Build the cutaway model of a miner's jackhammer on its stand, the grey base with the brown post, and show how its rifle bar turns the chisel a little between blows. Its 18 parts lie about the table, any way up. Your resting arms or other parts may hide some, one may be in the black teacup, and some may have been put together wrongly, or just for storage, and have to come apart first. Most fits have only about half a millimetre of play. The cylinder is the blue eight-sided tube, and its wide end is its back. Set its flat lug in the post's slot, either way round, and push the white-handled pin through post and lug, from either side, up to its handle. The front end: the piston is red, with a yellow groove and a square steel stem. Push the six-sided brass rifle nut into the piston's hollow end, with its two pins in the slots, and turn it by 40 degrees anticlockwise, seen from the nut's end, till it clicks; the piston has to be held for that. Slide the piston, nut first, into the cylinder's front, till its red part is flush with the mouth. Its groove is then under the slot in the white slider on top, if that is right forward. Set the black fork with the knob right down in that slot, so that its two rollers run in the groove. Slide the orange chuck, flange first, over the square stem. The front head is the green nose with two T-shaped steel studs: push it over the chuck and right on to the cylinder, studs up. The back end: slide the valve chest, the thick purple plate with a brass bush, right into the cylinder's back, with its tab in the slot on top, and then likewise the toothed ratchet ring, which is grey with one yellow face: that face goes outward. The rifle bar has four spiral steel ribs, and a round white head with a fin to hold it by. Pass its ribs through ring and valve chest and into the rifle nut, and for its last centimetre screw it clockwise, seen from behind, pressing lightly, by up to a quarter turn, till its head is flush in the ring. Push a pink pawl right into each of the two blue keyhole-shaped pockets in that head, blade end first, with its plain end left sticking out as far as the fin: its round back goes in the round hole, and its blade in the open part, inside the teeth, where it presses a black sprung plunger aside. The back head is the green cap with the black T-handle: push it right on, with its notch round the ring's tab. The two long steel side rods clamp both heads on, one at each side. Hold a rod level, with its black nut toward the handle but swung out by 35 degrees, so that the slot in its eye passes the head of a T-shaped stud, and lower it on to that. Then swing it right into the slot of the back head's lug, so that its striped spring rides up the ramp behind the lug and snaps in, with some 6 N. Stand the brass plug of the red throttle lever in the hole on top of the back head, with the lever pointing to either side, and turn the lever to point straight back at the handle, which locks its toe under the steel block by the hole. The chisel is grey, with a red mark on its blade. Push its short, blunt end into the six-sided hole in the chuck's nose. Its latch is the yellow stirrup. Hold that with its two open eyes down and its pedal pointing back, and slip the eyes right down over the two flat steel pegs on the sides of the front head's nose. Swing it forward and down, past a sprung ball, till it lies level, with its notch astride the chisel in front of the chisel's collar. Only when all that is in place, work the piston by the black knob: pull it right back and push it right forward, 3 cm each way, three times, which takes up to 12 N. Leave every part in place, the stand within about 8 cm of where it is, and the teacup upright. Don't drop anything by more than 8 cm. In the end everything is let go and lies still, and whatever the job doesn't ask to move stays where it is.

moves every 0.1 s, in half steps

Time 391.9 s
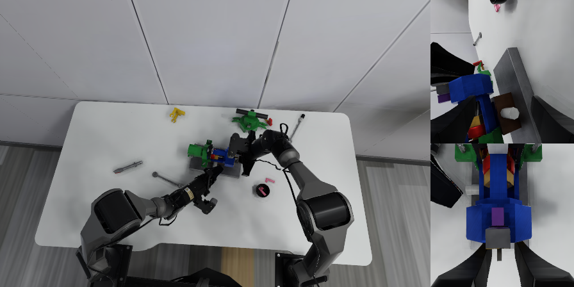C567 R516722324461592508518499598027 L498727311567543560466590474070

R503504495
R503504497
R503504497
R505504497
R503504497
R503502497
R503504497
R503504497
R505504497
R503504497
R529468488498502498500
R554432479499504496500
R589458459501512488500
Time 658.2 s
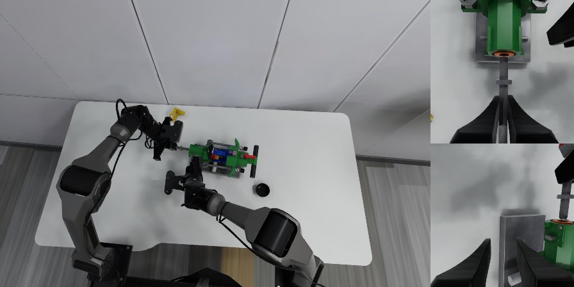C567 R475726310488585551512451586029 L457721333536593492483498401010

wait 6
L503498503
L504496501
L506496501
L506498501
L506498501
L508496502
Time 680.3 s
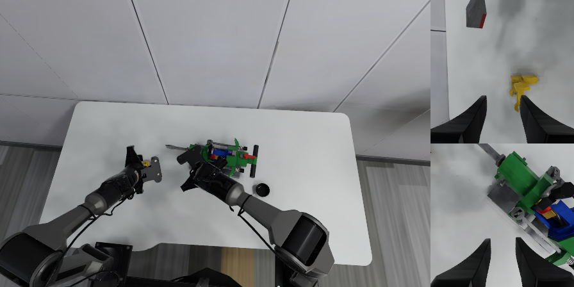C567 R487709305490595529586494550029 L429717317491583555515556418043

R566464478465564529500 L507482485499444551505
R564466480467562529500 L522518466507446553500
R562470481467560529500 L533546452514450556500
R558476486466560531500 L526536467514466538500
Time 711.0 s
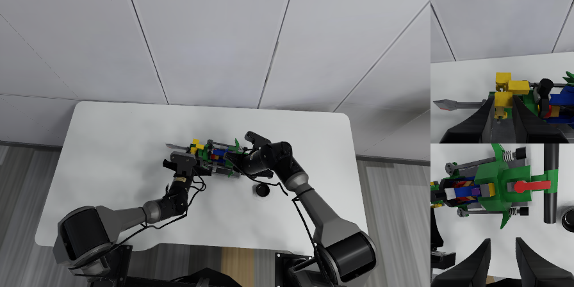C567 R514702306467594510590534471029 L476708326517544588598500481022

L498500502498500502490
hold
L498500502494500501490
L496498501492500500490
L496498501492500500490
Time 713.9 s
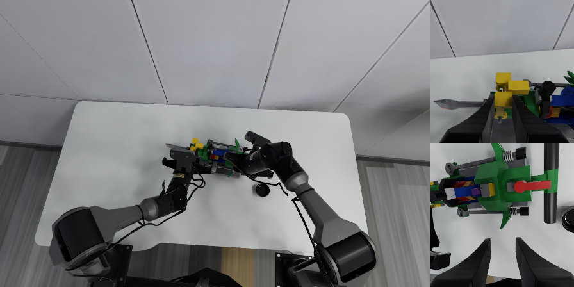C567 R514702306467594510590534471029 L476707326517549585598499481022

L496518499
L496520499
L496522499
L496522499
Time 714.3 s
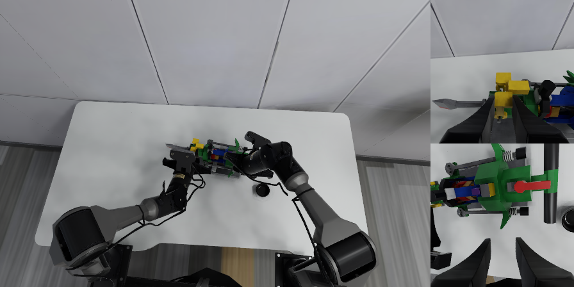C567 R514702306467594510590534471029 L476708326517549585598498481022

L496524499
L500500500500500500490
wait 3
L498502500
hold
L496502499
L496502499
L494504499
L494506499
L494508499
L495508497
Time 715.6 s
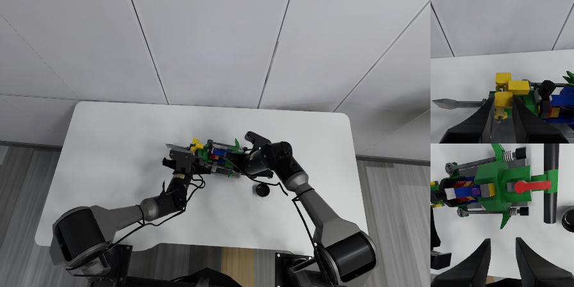C567 R514702306467594510590534471029 L476708326518549585598498481021

L493510496
L493514496
L493516496
L495516497
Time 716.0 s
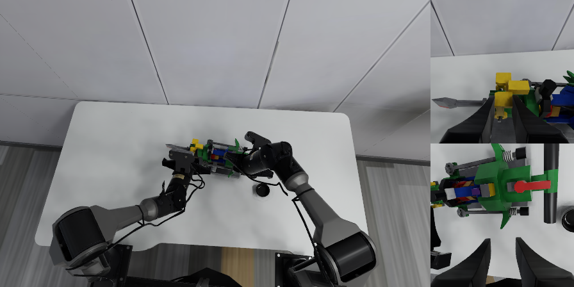C567 R514702306467594510590534471029 L476708326518549585598497481021

L495518497
L495520497
L495522497
L495524497
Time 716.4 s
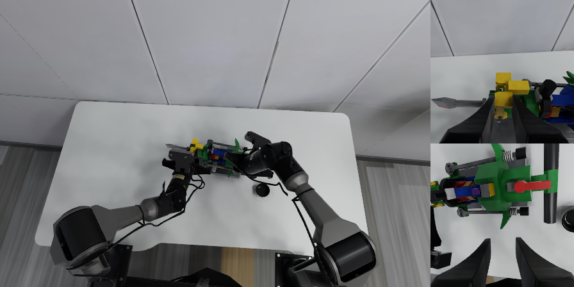C567 R514702306467594510590534471029 L476708326518548586598496481021

L495526495
L495530495
L495532495
L500500500500500500490
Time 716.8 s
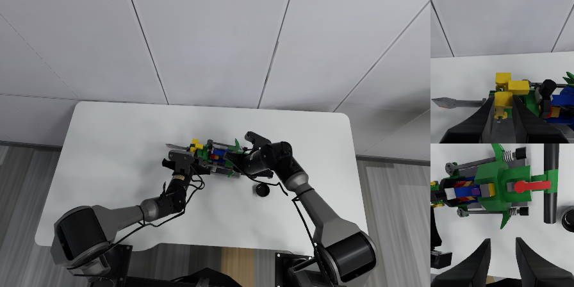C567 R514702306467594510590534471029 L476708326518547586598496481021

hold
L500504500
L500504500
hold
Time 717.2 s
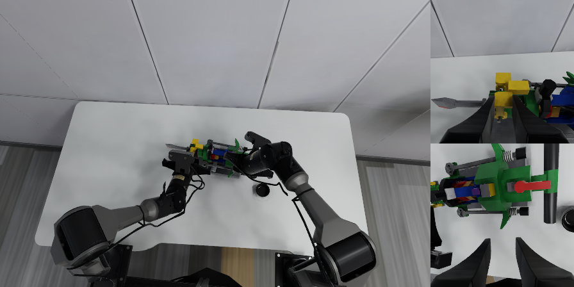C567 R514702306467594510590534471029 L476708326518547586598496481021

L498502500
hold
L498502500498500502490
L498500500497500503490
L498502500497500505490
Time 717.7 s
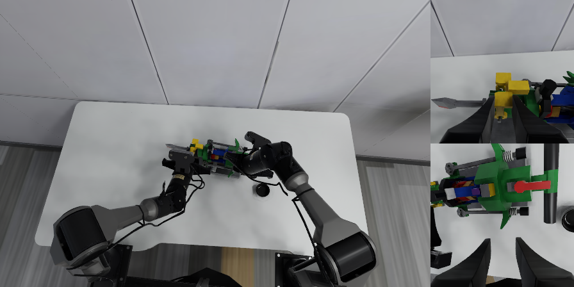C567 R514702306467594510590534471029 L476708326518548586598497481021

L498500500497500505490
hold
hold
hold
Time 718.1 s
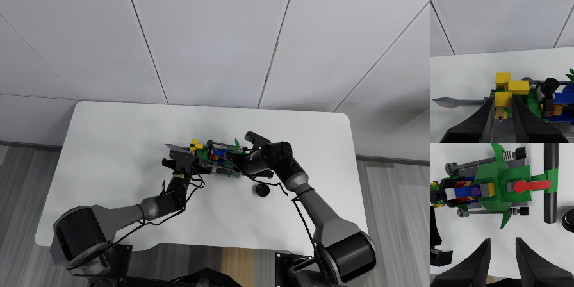C567 R514702306467594510590534471029 L475709326517550585598498481021

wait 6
L500502500
L500504500
L498506500
L498508500
L498510498
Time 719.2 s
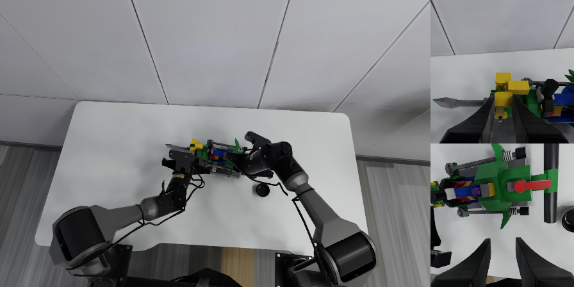C567 R514702306467594510590534471029 L475708326517550585598497482021

L498512498
L497514497
L497516497
L495518497
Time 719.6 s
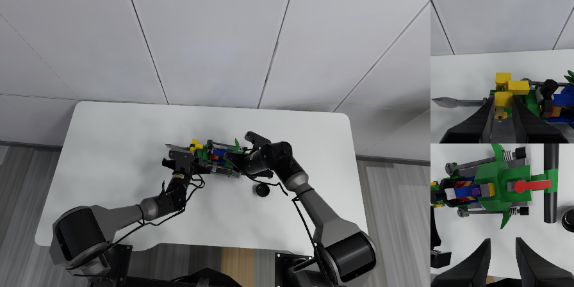C567 R514702306467594510590534471029 L476709326518550585598496482021

L495520497
L495522497
L495522497
L497522497
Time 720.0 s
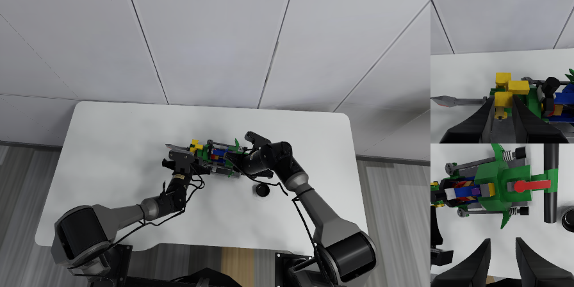C567 R514702306467594510590534471029 L475710326518549585598496482021

L497522497
L495522497
L495520495
L495520495
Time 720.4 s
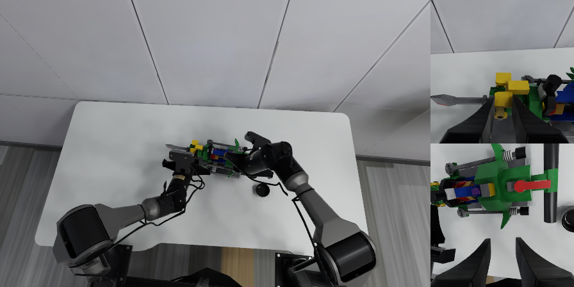C567 R514702306467594510590534471029 L475711326518549585598496482021

L495522495
L495520495499502506490
L495518495499502506490
L495518495499502506490
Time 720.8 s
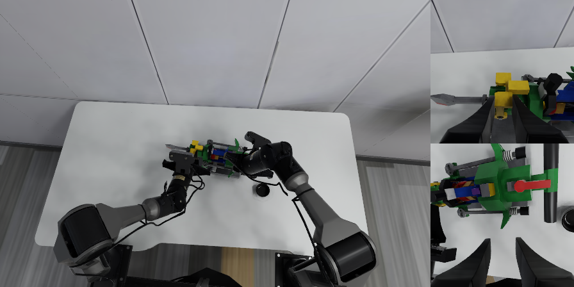C567 R514702306467594510590534471029 L475711326518549585598496482021

L495518495
L495516497
L495518497
L495518495
L495516495
L495516497
L495518497
L495516495
L495518495
L495516497
L495516497
L495516495
L495516495
L495516497
L495518497
L495518495
L495516495
L495518497
L495518495
L495516495
L495516497
L495518497
L497516497498500500490
L497512497497498493490
L495512497495500485490
L492512498495500478490
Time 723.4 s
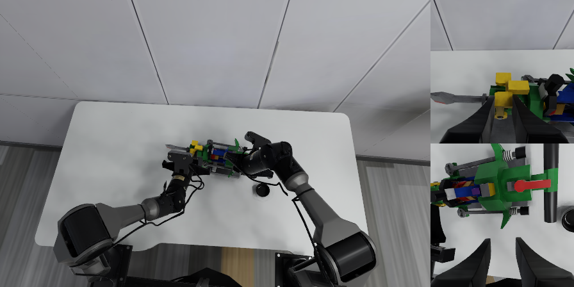C567 R514702306467594510590534471029 L475712326520549585598491483021

L490510498492502470490
L488508499492502463490
L488510499490502461490
L488510499491502459490
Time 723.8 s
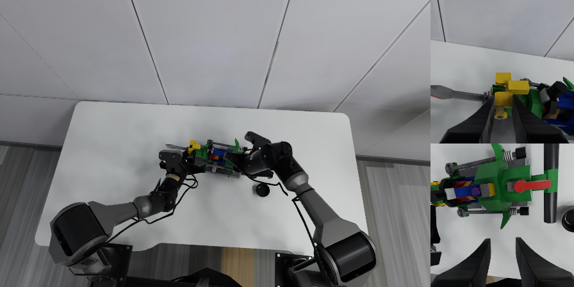C567 R514702306467594510590534471029 L474712327528547584595473483021

L488510499491502459490
L486510499491502459490
L486510499491502459490
L486510499491502459490
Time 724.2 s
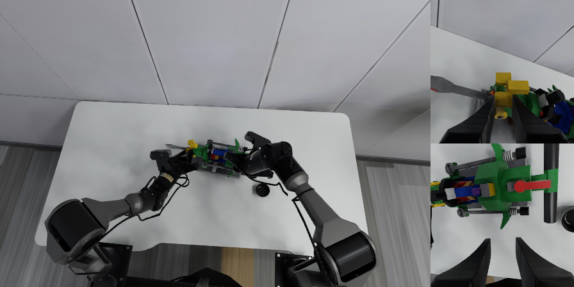C567 R514702306467594510590534471029 L472712327540543581584448485021

L488512499493502459490
L488512499492500461490
L488512499494500464490
L490512500493500468490
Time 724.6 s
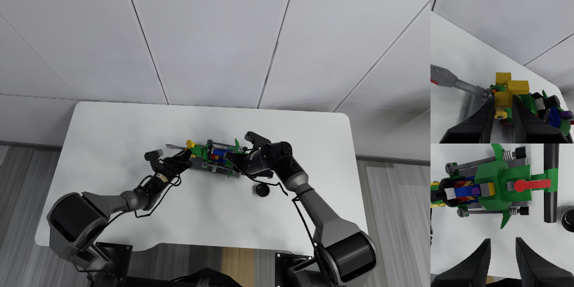C567 R514702306467594510590534471029 L470713327549537579572431488021

L490512500494500472490
L492512500495500476490
L494510499497500485490
L495510497498500491490
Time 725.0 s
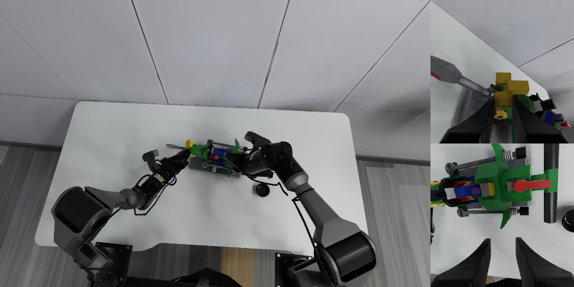C567 R514702306467594510590534471029 L469714327553533579563423489021

L497508497
L497508497
L495508497
L497508497
L497508497
L497508497
L497508497
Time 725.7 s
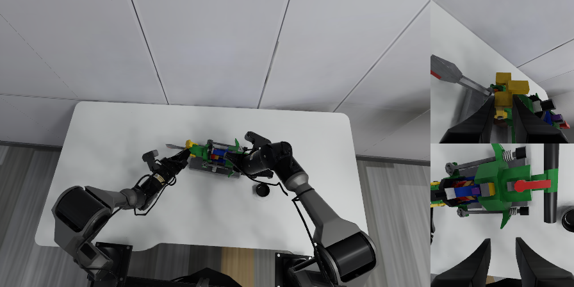C567 R514702306467594510590534471029 L469714327553532579563423490021

L497508497
L496508499
L496506499
L496506499
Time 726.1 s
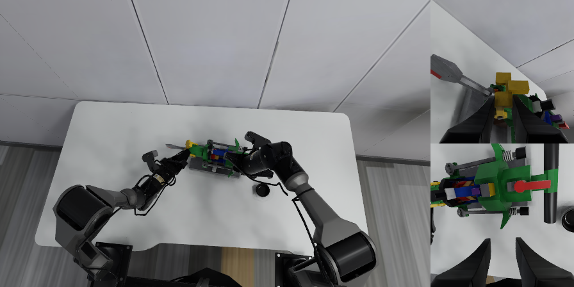C567 R514702306467594510590534471029 L469714327553531579562422489021

L496506499
L496506499
L497506497
L496506499
L496506499
L498506498
L498506498
L498506498
L498506498
L498506498
L498506498
L498504498
L498504498500500502522
L500504498500500500522
L500504500500500500518
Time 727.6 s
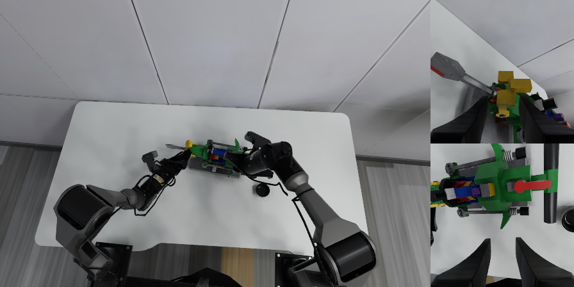C567 R514702306467594510590534471029 L469715327553532578562422490041

hold
L502494502
L503494503
L503494503
L503494503
L504494501
L503492503
L504494501
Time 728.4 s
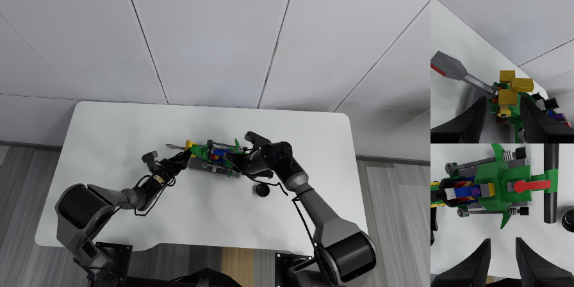C567 R514702306467594510590534471029 L469715327553532578562422490042

L502494500
L502494500
L503494503
L504494501
L502494500
L502494500
L502494502
L504494501
L504494501
L502494500
L502494502
L502494502
L504494501
L504494501
L504494501
L502494502
L490486463494506499500
L478478423488510499500
L509492424473522510490
L550512444462530522490
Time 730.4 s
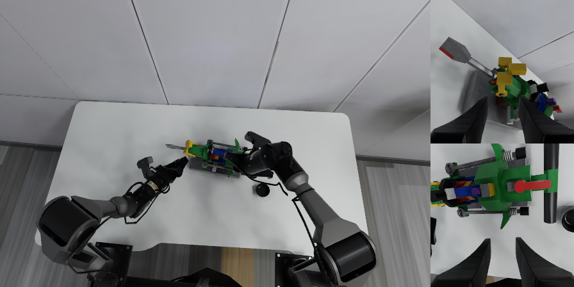C567 R514702306467594510590534471029 L468714318557540572563423494036

L565520467459530536486
L564516482463526545491
L545500492472518553488
L531490497477510556491
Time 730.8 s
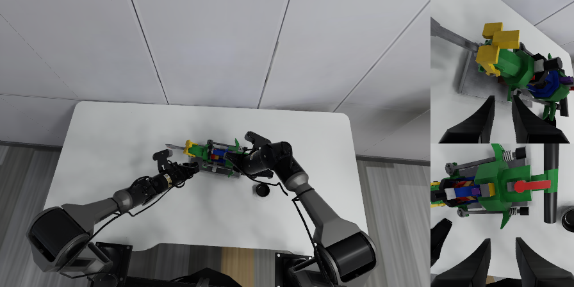C567 R514702306467594510590534471029 L477717315554564555577436498022

L513472505484502560487
L500460508490494563491
L485448521496482565486
L475442531502472566490
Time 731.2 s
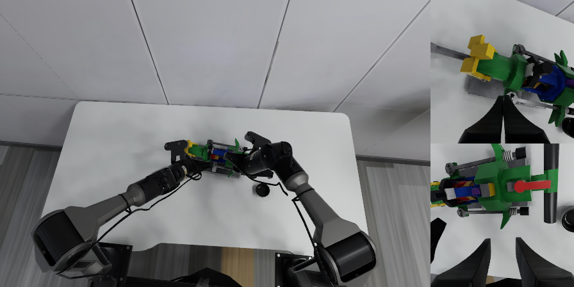C567 R514702306467594510590534471029 L479710318525583550595469504000

L470450551512462564500
L469456565521454560500
L476472562524460546500
L480482551524468532500
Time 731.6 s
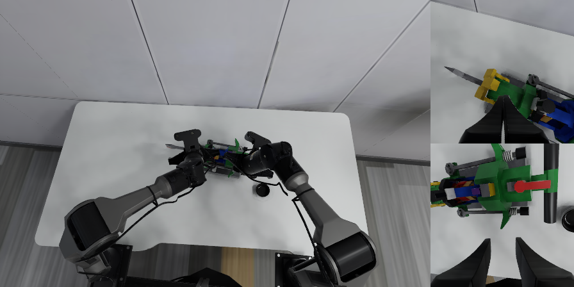C567 R514702306467594510590534471029 L477706327490580559598496521000

L485488529514482518500
L491486514510490508500
L494484507505494505500
L495484505505496503500
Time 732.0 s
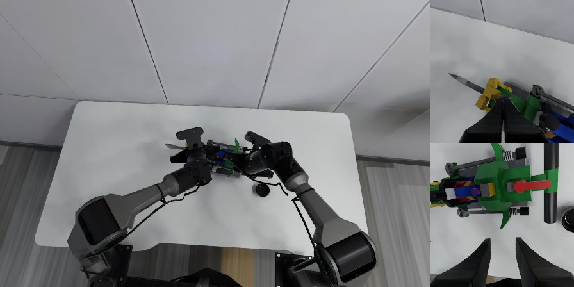C567 R514702306467594510590534471029 L476706329484577562597499526000

L495486503503496503500
L495488503
L495488503
L496488501
L496488501
L495488503
L496488501
L495488503
L495486503
L496488501
L496488501
L495488503
L496488501
L496488501
L495488503
L496488501
L496488501
L495488503
L495488503
L496488501
L496488501
L496486501
L496488501
L496488501
L496486501
L496488501
L495488503
L496486501
L496488501
L496486501
L496486501
L495488503
L495488503
L496486501
L496486501
L496488501
L496488501
L495486503
L495488503
L496488501
L496486501
L496486501
L495488503
L496488501
L496488501
L496486501
L496486501
L496488501
L496488501
L496486501
L496486501
L496488501
L496488501
L496486501
L496486501
L495488503
L496488501
L496486501
L496486501
L496488501
L495488503
L496488501
L496486501
L496486501
L496488501
L496488501
L496488501
L496488501
L495486503
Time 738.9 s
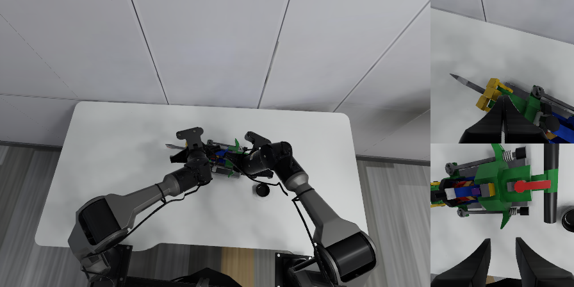C567 R514702306467594510590534471029 L476706330483577561596500526000

L497488503
L498488502
L498490502
L498490502
L498490502
L498490502
L498490502
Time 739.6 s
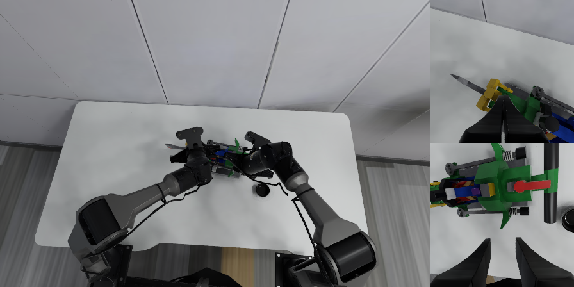C567 R514702306467594510590534471029 L476705330483577562596500527000

L498490502
L498492502
L500494502
hold
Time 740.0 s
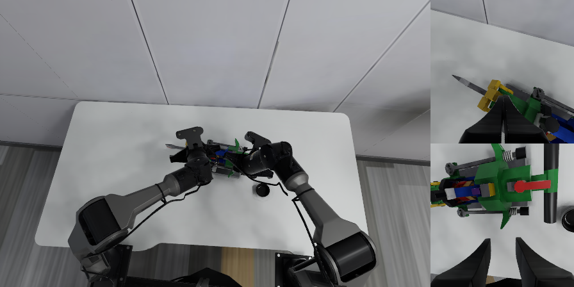C567 R514702306467594510590534471029 L476704330482576562596500527000

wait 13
L500502498
L500504498502500498500
L498508500
L494512499
L490516500
